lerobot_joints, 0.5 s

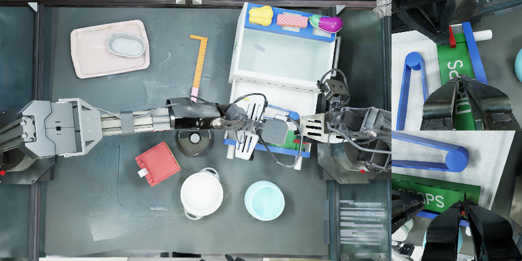R joints -23 -42 62 10 56 69, 30 -295 104, -5 26 -97, -10 -96 -25, 0. L joints 8 44 -25 -41 26 52, 27 -223 100, -21 -77 -61, -96 27 -1, 0. Camera 1 -1 861, 6 -3 -100, 0 -100 3
{"right_j1.pos": -23.4, "right_j2.pos": -42.0, "right_j3.pos": 62.4, "right_j4.pos": 10.5, "right_j5.pos": 56.3, "right_j6.pos": 68.6, "right_grip.pos": 0, "left_j1.pos": 7.5, "left_j2.pos": 43.8, "left_j3.pos": -24.8, "left_j4.pos": -40.5, "left_j5.pos": 26.1, "left_j6.pos": 51.6, "left_grip.pos": 0}

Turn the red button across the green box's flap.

{"right_j1.pos": -23.3, "right_j2.pos": -41.9, "right_j3.pos": 62.0, "right_j4.pos": 10.3, "right_j5.pos": 56.3, "right_j6.pos": 68.5, "right_grip.pos": 0, "left_j1.pos": 7.5, "left_j2.pos": 43.1, "left_j3.pos": -25.7, "left_j4.pos": -37.4, "left_j5.pos": 27.9, "left_j6.pos": 48.1, "left_grip.pos": 0}
